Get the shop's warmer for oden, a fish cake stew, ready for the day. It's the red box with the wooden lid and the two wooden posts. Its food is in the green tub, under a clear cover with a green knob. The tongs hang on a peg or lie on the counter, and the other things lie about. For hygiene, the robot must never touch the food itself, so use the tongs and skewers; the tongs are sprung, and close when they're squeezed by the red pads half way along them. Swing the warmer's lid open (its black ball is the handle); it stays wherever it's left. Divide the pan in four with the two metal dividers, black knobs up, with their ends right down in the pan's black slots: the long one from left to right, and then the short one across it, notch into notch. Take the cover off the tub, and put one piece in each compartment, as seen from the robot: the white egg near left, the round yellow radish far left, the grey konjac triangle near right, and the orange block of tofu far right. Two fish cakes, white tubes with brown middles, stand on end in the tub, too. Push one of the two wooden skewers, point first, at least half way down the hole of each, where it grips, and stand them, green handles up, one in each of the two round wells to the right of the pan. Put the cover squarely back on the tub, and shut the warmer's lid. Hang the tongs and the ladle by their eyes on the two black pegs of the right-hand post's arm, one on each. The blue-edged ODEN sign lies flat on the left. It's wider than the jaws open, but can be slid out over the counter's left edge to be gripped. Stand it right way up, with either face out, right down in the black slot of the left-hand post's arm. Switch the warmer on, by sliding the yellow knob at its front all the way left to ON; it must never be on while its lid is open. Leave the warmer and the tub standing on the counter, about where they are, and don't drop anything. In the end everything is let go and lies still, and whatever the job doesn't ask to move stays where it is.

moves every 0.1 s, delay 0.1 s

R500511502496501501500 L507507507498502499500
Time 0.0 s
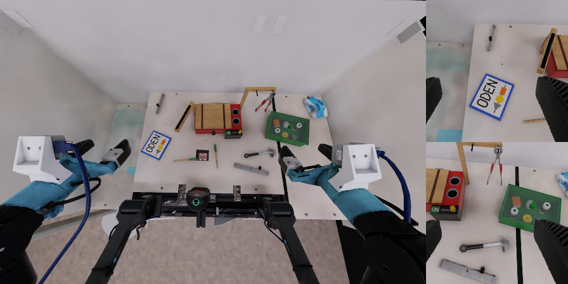C573 R569588273500564577600494505094 L428589277502564577600500498095

R500522503492502502500 L514514513495503498500
R500534504488503503500 L523521520493503497500
R501542505485504503500 L527525524492503497500
R501541505485504503500 L527524524493502497500
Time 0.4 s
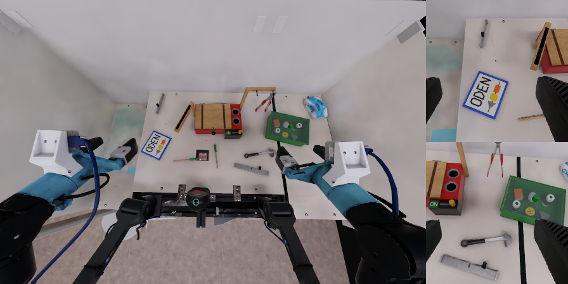C573 R569596274500571571600497503094 L434594281507568573600498493095

R501540504485505503500 L529523523494501498500
R501540503485505503500 L532523521495501498500
R501539502485505502500 L533523520495501498500
R501539501485504502500 L535524518495500499500
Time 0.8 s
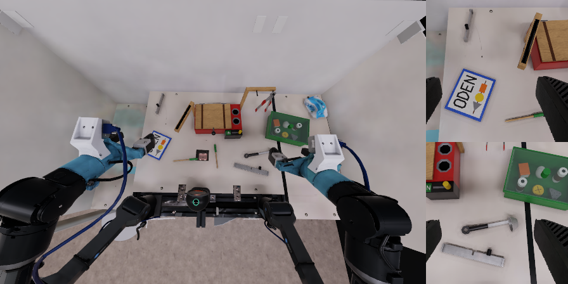C573 R569608275500581559600502498094 L444601288510573567599495491095

R501538500485504502500 L536524517496500500500
R501537499485504502500 L536523516496499500500
R500537498485504502460 L536523515497499500460
R500536497485505502460 L537524514497499500460
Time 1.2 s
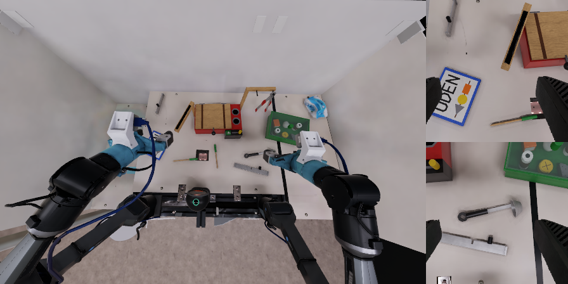C573 R569620275500590545600503495081 L455609292509577563599496491082

R500535497485505502460 L537523512498499500465
R499534497485505502470 L537524511498499501484
R498533496485505503482 L538524510499498501494
R498532496485505503493 L538523510
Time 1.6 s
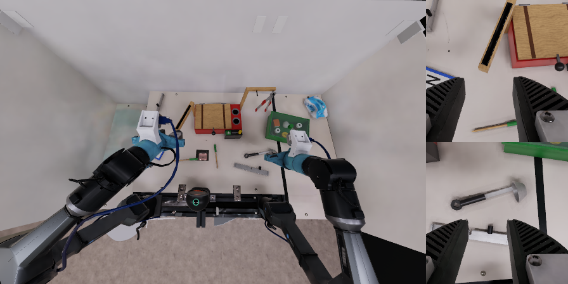C573 R569631275500596528599503489033 L467617295508580560600497491046

R498532495485505503500 L538522510500498500500
R498532495485505502500 L539521510
R498531494486505502500 L539519509500498500500
R498531494486505502500 L540520509
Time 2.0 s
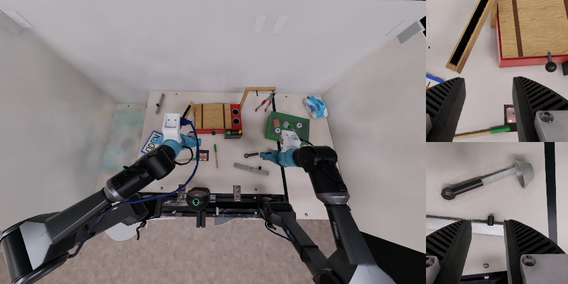C573 R568641273499599511599503484032 L479625298505581559600499493046

R498532494486505502500 L540521508501498500500
R498531495486505502500 L539521508
R498531495486506502500 L538522508503498500500
R498530495487506502500 L537522508503498500500
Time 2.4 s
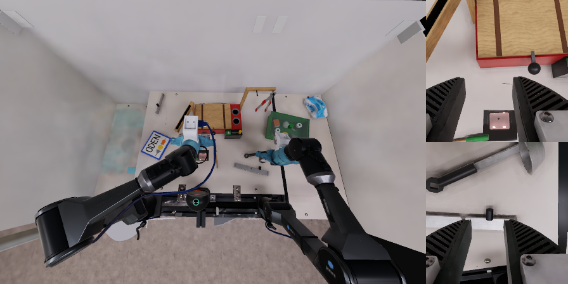C573 R568651270497600495598502479032 L490633300503581559600500495046

R498527495488505502500 L535520507503498500500
R498520496491504502500 L526514505
R499512498495503501500 L521512505502498499500
R500506499 L517511506502498499500
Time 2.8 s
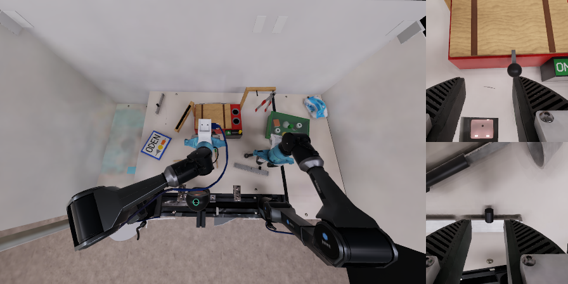C573 R567657269495599484597501476032 L498639301501580560600502497046

R500504500 L516511506503498499500
R500503500 L515509505
R500503500 L513507504
R500503500 L512505504
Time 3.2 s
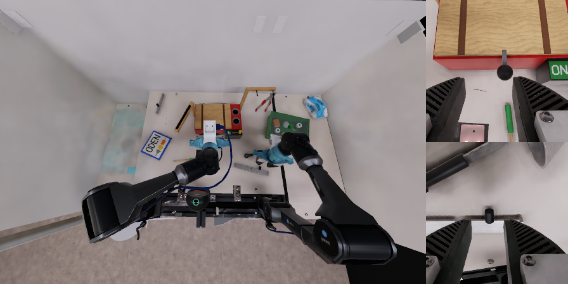C573 R567657269495599484597501475032 L503644302499579562600502499046

R500503500 L511504504502500500500
L510504503
L510505503
L508504503501499500500
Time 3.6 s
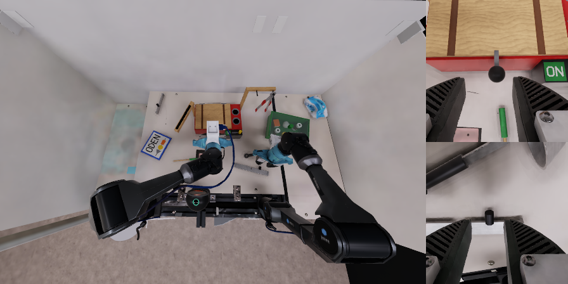C573 R567658269495599484597501474032 L505646303499578562600502499046

L506502502
L505499501
L503498501
L502498501
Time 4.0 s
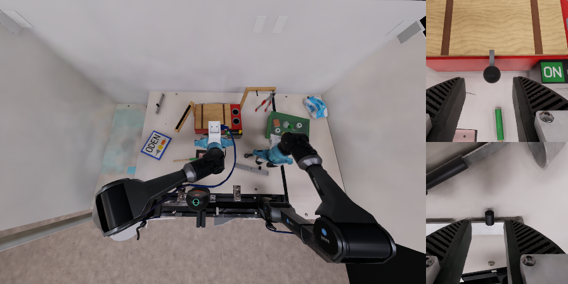C573 R567658269495599484597501474032 L506647304499578563600502499046

L502499500
hold
hold
hold
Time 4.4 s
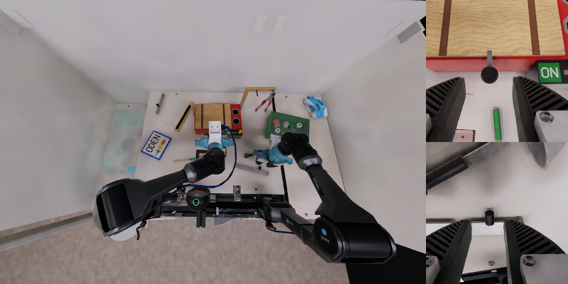C573 R567658269495599484597501474032 L507646304499578563600501499046

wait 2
L499506504
L497511507501499500500
L497516511
L497519514
L495520514
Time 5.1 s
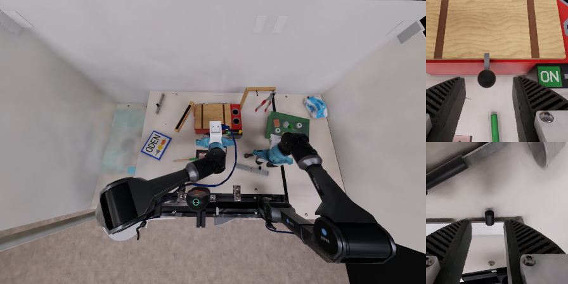C573 R567658269495599484597501474032 L508649306499577564600501500046

L495519513
L496514508
L496509504
L496505501
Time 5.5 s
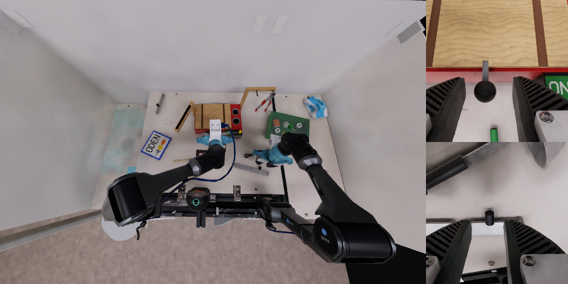C573 R567658269495599484597501474032 L507653309499577564600501500046

L496504500
L495504500499500501474
L495504500499500501474
L496503500499500501485
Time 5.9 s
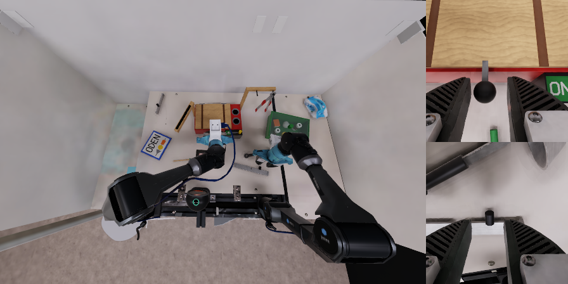C573 R567658269495599484597501474032 L507654310499577564600502500029

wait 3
L500490500502501500500
L500479500504501500500
L500462504506501501500
L499447509509500500500
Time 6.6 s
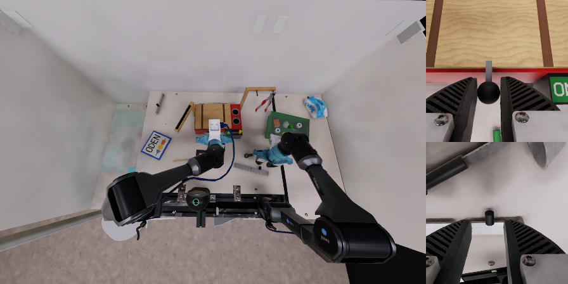C573 R567658269495599484597501474032 L506652310499576565600502500022

L499437517511500501500
L498433523512499500500
L499435531513500500500
L497437537513500500500
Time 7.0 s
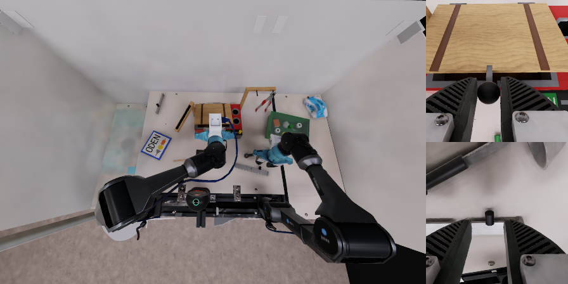C573 R567658269495599484597501474032 L506636313498571571600503500022

L497441543513500499500
L497445548513500499500
L497454552513500500500
L498463552512500501500
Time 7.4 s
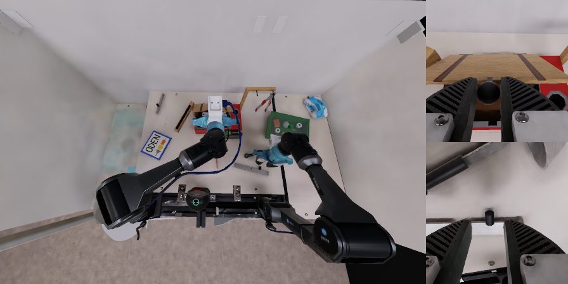C573 R567658269495599484597501474032 L506619327499561579600502500022

L498472551511499501500
L498479547509499501500
L498486537507499501500
L499491530505500501500
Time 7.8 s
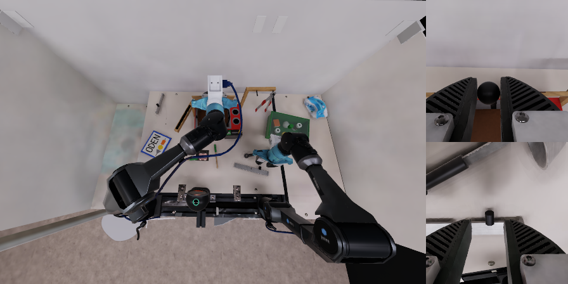C573 R567658269495599484597501474032 L506612342499553585600502500022

L499494526505500500500
L499496523504500500500
L499497520504499500500
L499498517
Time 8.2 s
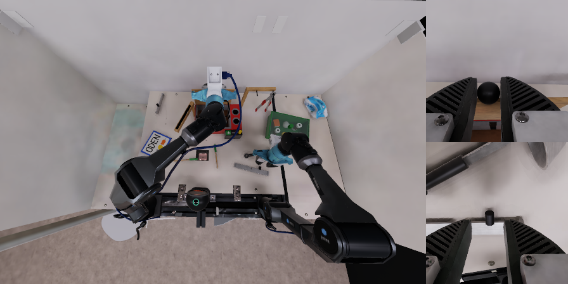C573 R567658269495599484597501474032 L506610349499549587600502500022

L499499514
L500499511502499500500
L500499509
L500500509
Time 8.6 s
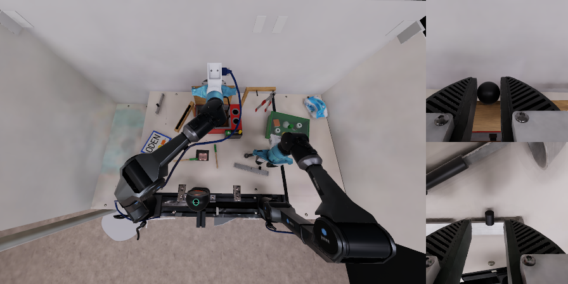C573 R567658269495599484597501474032 L506610352499547588600502500022

L500500510502500500500
L500500509
L500500506
L500500504
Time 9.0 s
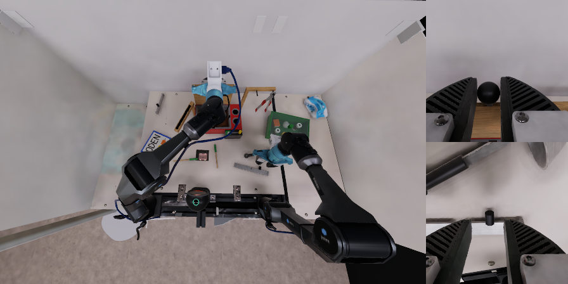C573 R567658269495599484597501474032 L506610355499546589600502500022

L500500502
L500500502
L500500502500499500519
L500500502500499500519
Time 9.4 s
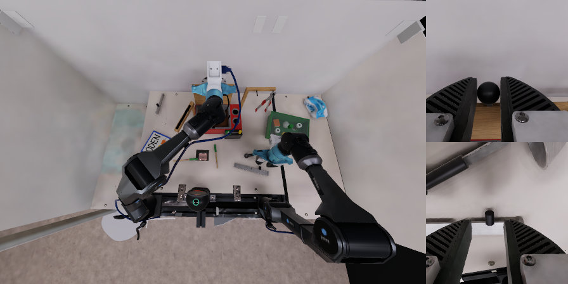C573 R567658269495599484597501474032 L506610355499546589600502500026

L500499501500499500511
L499495500
L498494499
L498496499
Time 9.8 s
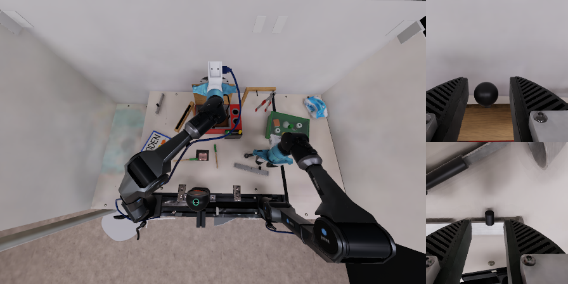C573 R567658269495599484597501474032 L506611356499546589600502500040

L499498499
L500498499
L500498499
hold
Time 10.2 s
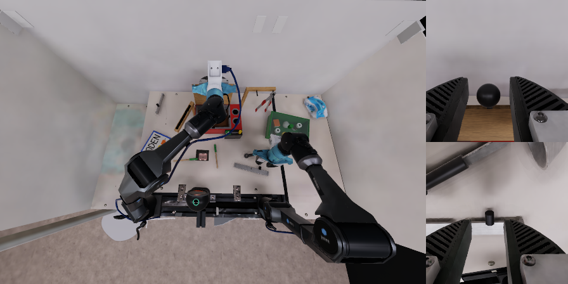C573 R567658269495599484597501474032 L505610356498546589600502501040

hold
L501495490
L501491481
L495489472497502500500
L492489467495504501500
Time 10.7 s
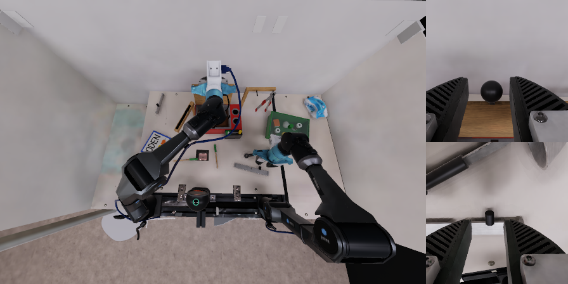C573 R567658269495599484597501474032 L505608352498546589600502501040

L479496470491505501500
L469502474488505502500
L474507481489504502500
L470513491490504502500
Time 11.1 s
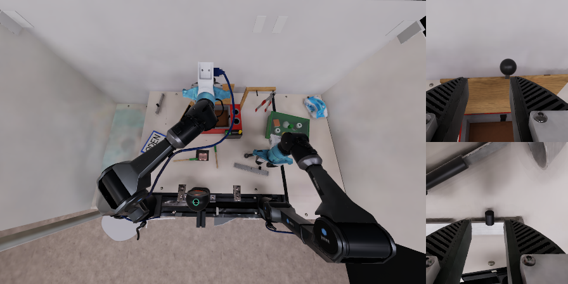C573 R567658269495599484597501474032 L497605342502555583600503496040

L467518497491504502500
L465521499490504502500
L464522502491504501500
L465522504492504500500
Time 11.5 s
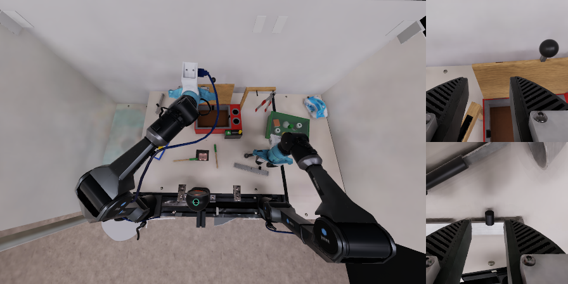C573 R567658269495599484597501474032 L484610342502564576600504494040

L467522504493505500500
L467523505494504500494
L467524506494504500494
L468523506495503500500
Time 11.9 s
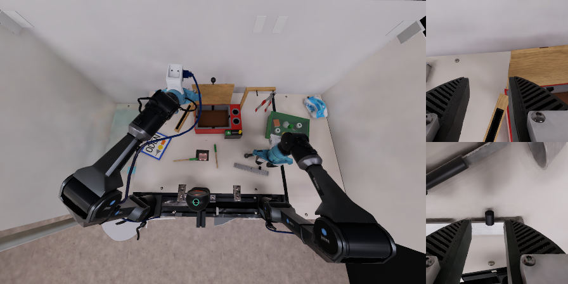C573 R567658269495599484597501474032 L472617343504571570599504490035

L468523506495503500500
L468524506496503500500
L468523506496503500500
L467524506497503500500
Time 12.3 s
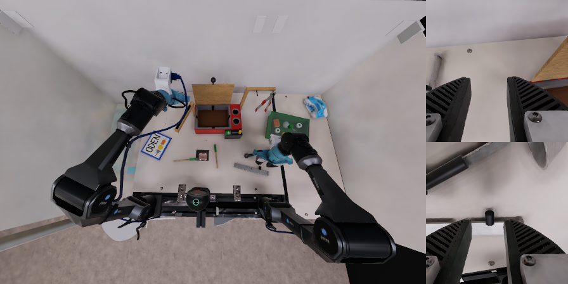C573 R567658269495599484597501474032 L460625345504576565599505488035

L467525506497503500500
L468525506497502500500
L468527506497502499500
L467530506497502499500
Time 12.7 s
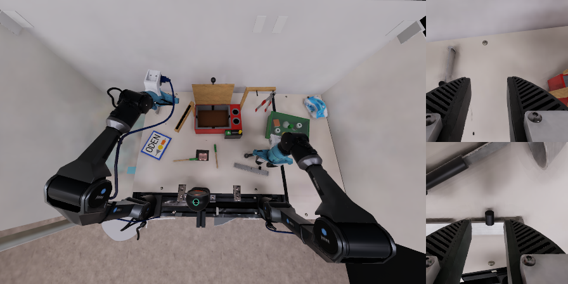C573 R567658269495599484597501474032 L448631346505578562599505486035

L467532506496502500500
L467533506496502500500
L468532505497502500500
L470530504
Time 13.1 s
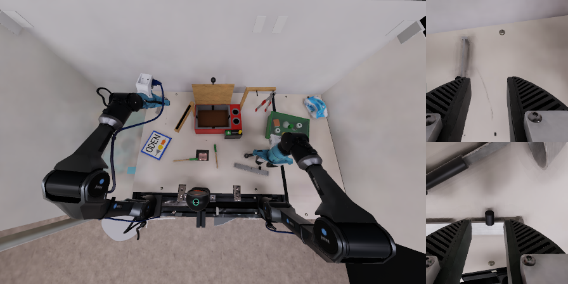C573 R567658269495599484597501474032 L437640348507581558598504483035

L479524504499501500500
L483522504499501499500
L486520504
L487519504
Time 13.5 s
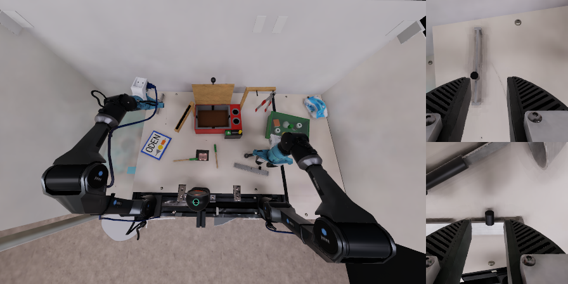C573 R567658269495599484597501474032 L431645349508582557598503481035

L488518503499500499500
L490517502
L491515502
L492513502
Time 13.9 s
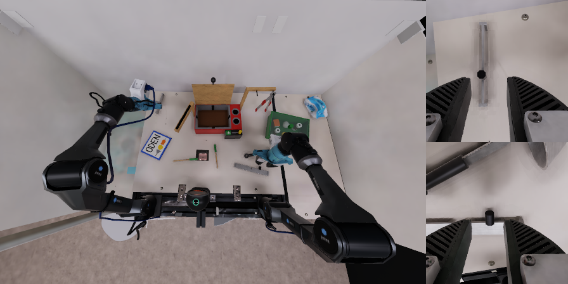C573 R567658269495599484597501474032 L427649349510582556598503480035

L492513502499500500500
L492514502
L493513502
L496509502
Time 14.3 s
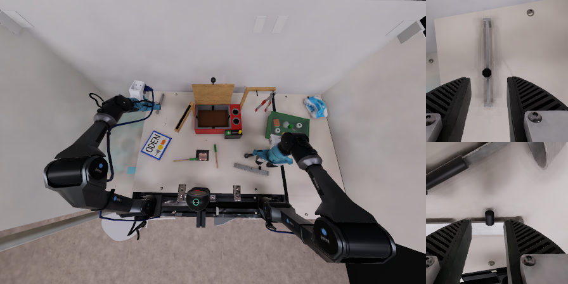C573 R567658269495599484597501474032 L425651349510583555598503479035

L497506502
L498505502
L498505502
L498505502
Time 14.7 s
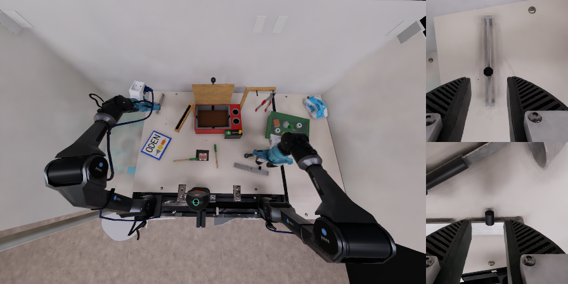C573 R567658269495599484597501474032 L425652350510583555598503479035

L498504501
L499504500
L500503499
L500502499
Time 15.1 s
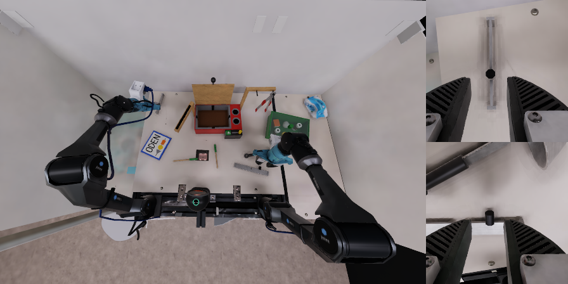C573 R567658269495599484597501474032 L425652350510582556598503480035

L500502499
L500501499
hold
hold
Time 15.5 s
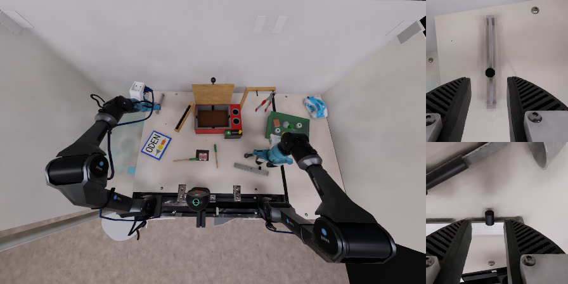C573 R567658269495599484597501474032 L425653350510582556598502480035

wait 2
R499507496500499500500
R498514493
R498518493501498501500
R498517496
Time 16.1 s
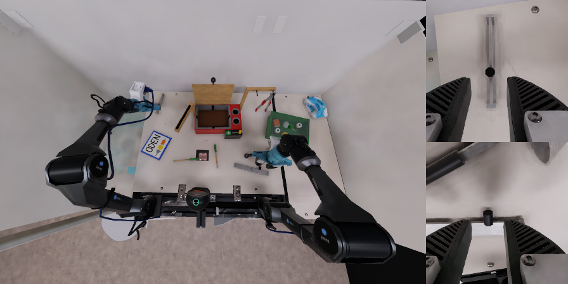C573 R567661267495598483596501474032 L425653350510582556598502480035

R498515499
R498511500
R498509500
R498509499
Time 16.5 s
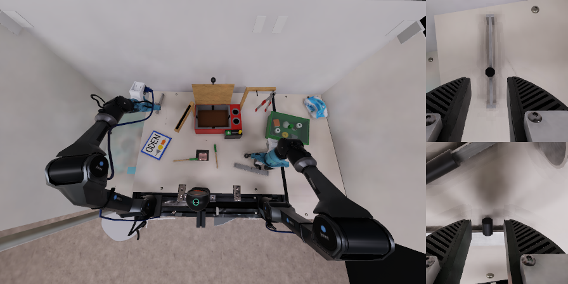C573 R567666267494599485597502474032 L425653350510582556598502480035

R498509498
R498509498
R499508499
R499505500
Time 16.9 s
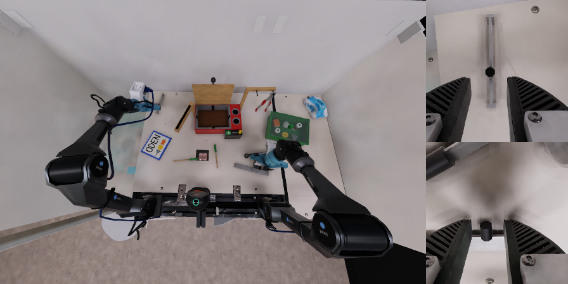C573 R567668266494599484596502474032 L425653350510582556598502480035

R499505500
R498505500
R498505500
R499505500
R499505500
R499505500500499500475
R498504500500499500475
R498503499500499500486
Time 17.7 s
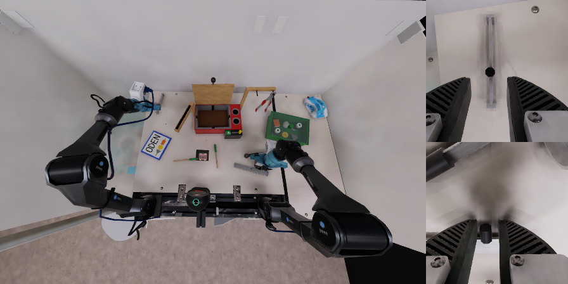C573 R566669266494599484596502474011 L425653350510582556598502480035

R500502499499499500495
R500502499
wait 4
R500502499
hold
R500502499
hold
hold
R500493499500500500490
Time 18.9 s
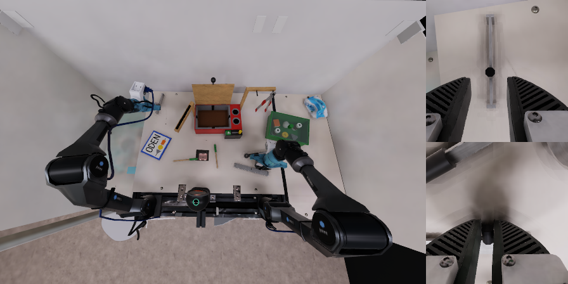C573 R566669266494599484596502474012 L425653350510582556598502480035

R500484499500501500490
R495480499500506500490
R491477501501511500490
R483478502501517500490
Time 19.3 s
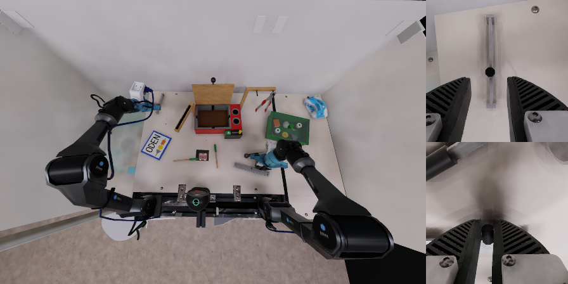C573 R566666266494599485595502470012 L425653350510582556598502480035

R477480501501521500490
R472484501501523501490
R469486501501524501490
R468489502500525501490
